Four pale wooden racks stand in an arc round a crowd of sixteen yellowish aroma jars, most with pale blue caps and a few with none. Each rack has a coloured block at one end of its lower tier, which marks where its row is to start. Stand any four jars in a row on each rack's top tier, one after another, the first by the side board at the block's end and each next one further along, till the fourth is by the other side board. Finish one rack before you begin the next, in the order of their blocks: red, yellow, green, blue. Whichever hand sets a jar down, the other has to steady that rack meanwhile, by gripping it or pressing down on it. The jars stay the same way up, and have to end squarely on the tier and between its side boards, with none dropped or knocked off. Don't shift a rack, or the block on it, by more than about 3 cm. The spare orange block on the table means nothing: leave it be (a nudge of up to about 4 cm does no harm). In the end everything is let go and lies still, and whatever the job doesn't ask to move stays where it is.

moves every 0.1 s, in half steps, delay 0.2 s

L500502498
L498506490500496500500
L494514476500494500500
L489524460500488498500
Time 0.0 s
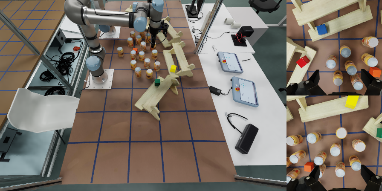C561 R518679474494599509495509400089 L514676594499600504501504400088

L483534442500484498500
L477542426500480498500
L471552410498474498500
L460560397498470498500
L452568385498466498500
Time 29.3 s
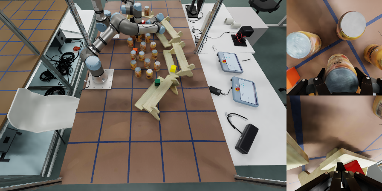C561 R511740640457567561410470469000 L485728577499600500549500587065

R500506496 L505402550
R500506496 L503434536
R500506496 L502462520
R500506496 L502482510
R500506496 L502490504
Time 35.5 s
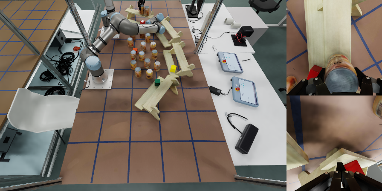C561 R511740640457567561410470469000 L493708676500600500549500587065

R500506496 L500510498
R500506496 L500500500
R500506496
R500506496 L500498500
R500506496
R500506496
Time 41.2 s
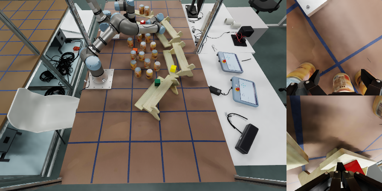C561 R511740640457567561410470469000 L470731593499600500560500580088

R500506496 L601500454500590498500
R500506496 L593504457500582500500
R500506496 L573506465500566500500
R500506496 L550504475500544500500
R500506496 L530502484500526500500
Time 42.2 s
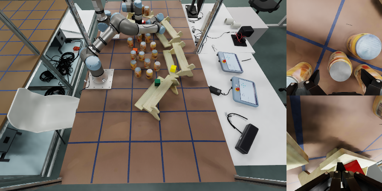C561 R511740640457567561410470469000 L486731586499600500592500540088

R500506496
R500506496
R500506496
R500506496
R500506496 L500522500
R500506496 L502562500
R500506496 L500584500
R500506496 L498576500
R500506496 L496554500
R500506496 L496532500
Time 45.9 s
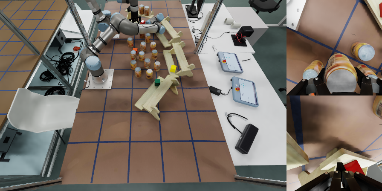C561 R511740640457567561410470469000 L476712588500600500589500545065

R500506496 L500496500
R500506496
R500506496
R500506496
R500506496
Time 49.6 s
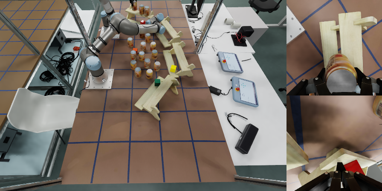C561 R511740640457567561410470469000 L473699677500600500553500585065

R500506496 L515532534
R500506496 L508516516
R500506496 L504506508
R500506496 L502502504
R500506496
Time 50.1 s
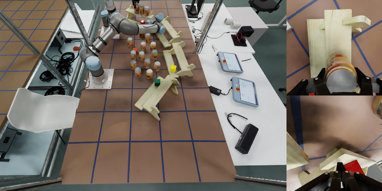C561 R511740640457567561410470469000 L477707685499600500549501587065

R500506496
R500506496
R500506496
R500506496
R500506496 L500502498
R500506496 L498504498
R500506496 L498506498
R500506496 L496506498
R500506496 L496508498
R500506496 L496508500
R500506496 L498506500
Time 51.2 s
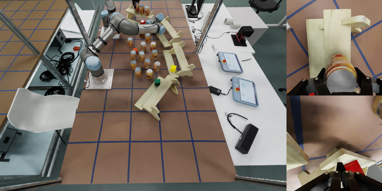C561 R511740640457567561410470469000 L477707685500600500549500587065

R500506496 L498506500
R500506496 L498506498
R500506496 L498508498
R500506496 L500508498
R500506496 L500508498
R500506496 L500508500
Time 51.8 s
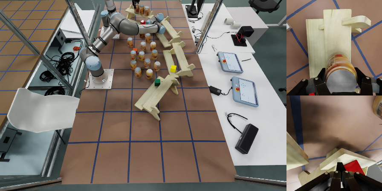C561 R511740640457567561410470469000 L476708685500600500549500587065

R500506496 L500508500
R500506496 L500508500
R500506496 L500500500
R500506496
R500506496 L500498500
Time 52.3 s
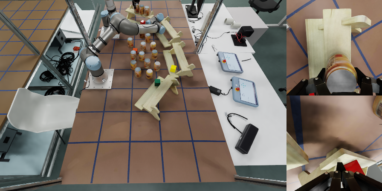C561 R511740640457567561410470469000 L477708685500600500549500587065

R500506496 L498496498
R500506496
R500506496
R500506496 L500496500500500500524
R500506496 L500494500502500500524
R500506496 L502480500500500500524
R500506496 L502466498500500500524
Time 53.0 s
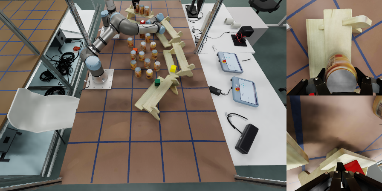C561 R511740640457567561410470469000 L476708685500600500549500587065

R500506496 L514428488500500500522
R500506496 L526398478500500500505
R500506496 L543378459
R500506496 L559368445
R500506496 L569378433
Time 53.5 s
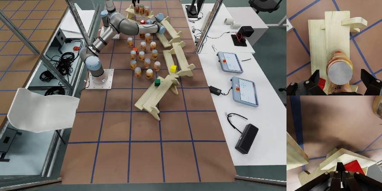C561 R511740640457567561410470469000 L478698684500600500549500587088

R500506496 L575388427
R500506496 L559420443
R500506496 L541450461
R500506496 L524474478
R500506496 L512490488
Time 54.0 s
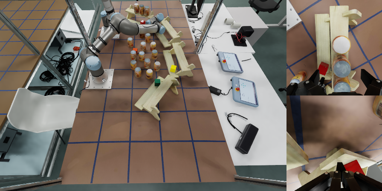C561 R511740640457567561410470469000 L488682675500600500549500587088

R500506496 L506496494
R500506496
R500506496
R500506496
R500506496 L498504502
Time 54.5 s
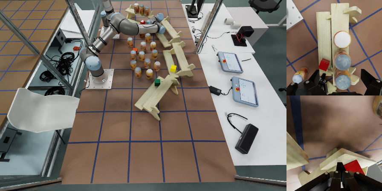C561 R511740640457567561410470469000 L490680673500600500549500587088

R500506496 L498504502
R500506496 L498502502
R500506496
R500506496
R500506496
R500506496
R500506496 L504504492
R500506496 L514514468
R500506496 L527532432
R500506496 L542552385
R500506496 L550574337
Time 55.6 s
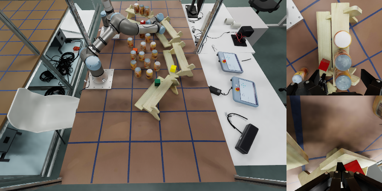C561 R511740640457567561410470469000 L490682671500600500549500587088

R500506496 L549594291
R500506496 L538610249
R500506496 L523588296
R500506496 L505596274
R500506496 L478604254
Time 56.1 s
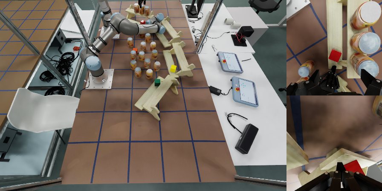C561 R511740640457567561410470469000 L498694643500600500549500587088

R500506496 L477584302
R500506496 L453596277
R500506496 L424602265
R500506496 L433582313
R500506496 L405588301
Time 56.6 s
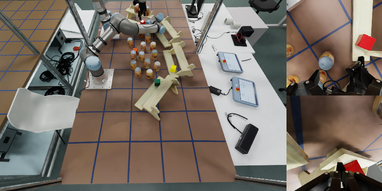C561 R511740640457567561410470469000 L494708611500600500549500587088

R500506496 L383590304
R500506496 L361594302
R500506496 L384574348
R500506496 L378570364
R500506496 L382562386
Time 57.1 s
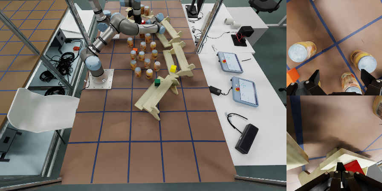C561 R511740640457567561410470469000 L479722580500600500549500587088

R500506496 L391554404
R500506496 L411542427
R500506496 L437528453
R500506496 L462516473
R500506496 L480510486
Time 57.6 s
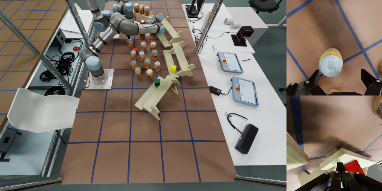C561 R511740640457567561410470469000 L463730566500600500549500587088

R500506496 L490504492
R500506496 L496502496
R500506496
R500506496
R500506496
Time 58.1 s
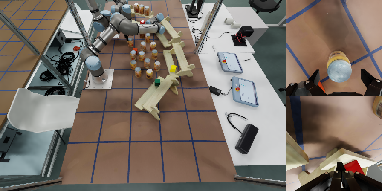C561 R511740640457567561410470469000 L460731564500600500549500587088

R500506496
R500506496 L502522500
R500506496 L502564500
R500506496 L502584500
R500506496 L500574502
R500506496 L500552502
R500506496 L498530502
R500506496 L500514502
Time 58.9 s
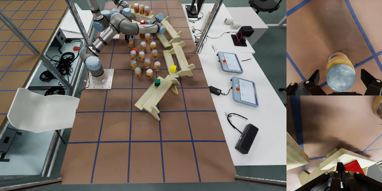C561 R511740640457567561410470469000 L461740564500600500549500587088

R500506496 L500506500
R500506496
R500506496
R500506496
R500506496
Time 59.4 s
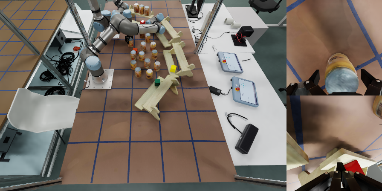C561 R511740640457567561410470469000 L461742564500600500549500587088

R500506496 L500498500500500500460
R500506496 L500498500500500500460
R500506496 L500496500500500500460
R500506496 L500492500
R500506496 L500480500500500500460
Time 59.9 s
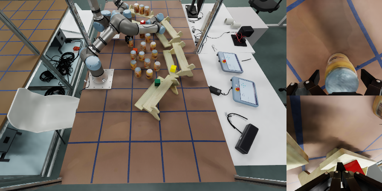C561 R511740640457567561410470469000 L460741564500600500549500587070

R500506496 L500464502500500500460
R500506496 L500426504500500498460
R500506496 L498394506500500498460
R500506496 L494368512
R500506496 L490352518
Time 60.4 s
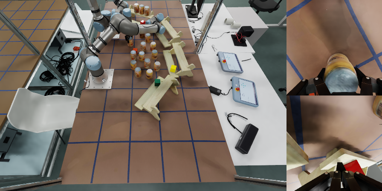C561 R511740640457567561410470469000 L460736564500600500549500587065

R500506496 L482356530
R500506496 L475366542
R500506496 L479402536
R500506496 L482436526
R500506496 L490464514
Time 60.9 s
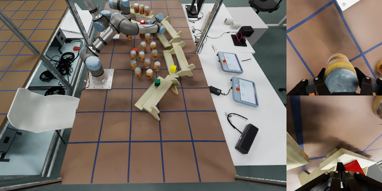C561 R511740640457567561410470469000 L458715568500600500549500587065

R500506496 L496482508
R500506496 L500490502
R500506496 L500496502
R500506496 L502498500
R500506496
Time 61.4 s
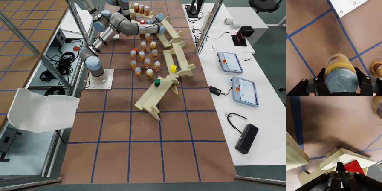C561 R511740640457567561410470469000 L456711570500600500549500587065

R500506496
R500506496
R500506496 L504500504
R500506496 L512498516
R500506496 L525496534
R500506496 L539492557
R500506496 L551486585
R500506496 L562482611
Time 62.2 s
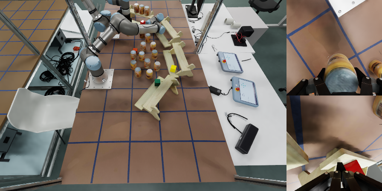C561 R511740640457567561410470469000 L459710574500600500549499587065

R500506496 L566478637
R500506496 L566476663
R500506496 L561474685
R500506496 L551472703
R500506496 L535468717
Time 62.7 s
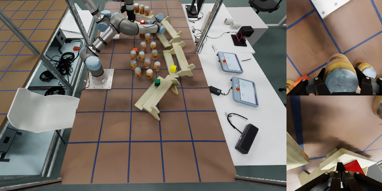C561 R511740640457567561410470469000 L469707592500600501549499587065

R500506496 L517466728
R500506496 L498466734
R500506496 L478466732
R500506496 L455466729
R500506496 L437466717
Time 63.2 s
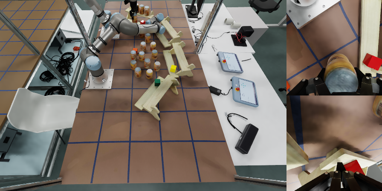C561 R511740640457567561410470469000 L472702630500600501549499587065

R500506496 L423468703
R500506496 L411468685
R500506496 L404470665
R500506496 L402472644
R500506496 L406476619
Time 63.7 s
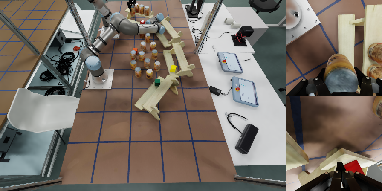C561 R511740640457567561410470469000 L463698658500600500549500587065

R500506496 L415480597
R500506496 L429484573
R500506496 L449488551
R500506496 L466492531
R500506496 L482496516
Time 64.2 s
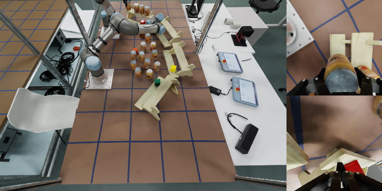C561 R511740640457567561410470469000 L450694674500600500549500587065

R500506496 L490498508
R500506496 L496500502
R500506496
R500506496
R500506496
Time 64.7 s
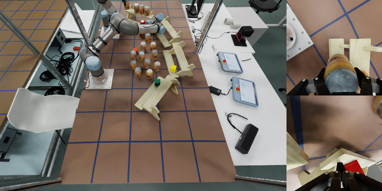C561 R511740640457567561410470469000 L448694676500600500549500587065

R500506496
R500506496
R500506496 L508506512
R500506496 L525522542
R500506496 L549544577
R500506496 L572566607
R500506496 L582580617
R500506496 L576576601
R500506496 L555558571
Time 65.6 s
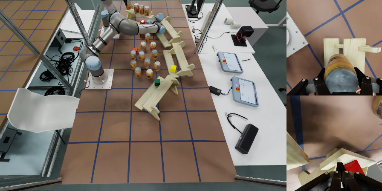C561 R511740640457567561410470469000 L454699685500600500549500587065

R500506496 L535536543
R500506496 L518520524
R500506496 L510508512
R500506496 L506504508
R500506496 L504500504
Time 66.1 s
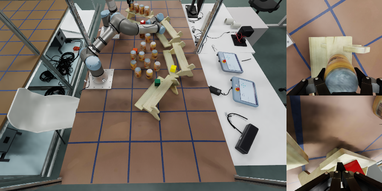C561 R511740640457567561410470469000 L460707694500600500549500587065

R500506496
R500506496
R500506496
R500506496
R500506496
R500506496 L498502500
R500506496 L498504500
R500506496 L496506500
R500506496 L496508500
R500506496 L496508500
R500506496 L496508500
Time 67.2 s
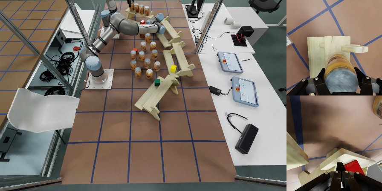C561 R511740640457567561410470469000 L461707694500600500549500587065

R500506496 L498508498
R500506496 L498508498
R500506496 L498508498
R500506496 L498508498
R500506496 L498508500
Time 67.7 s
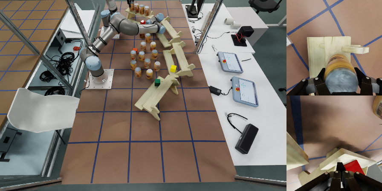C561 R511740640457567561410470469000 L460708694500600500549499587065

R500506496 L498508500
R500506496 L498508500
R500506496 L498508500
R500506496 L500508498
R500506496 L500510498
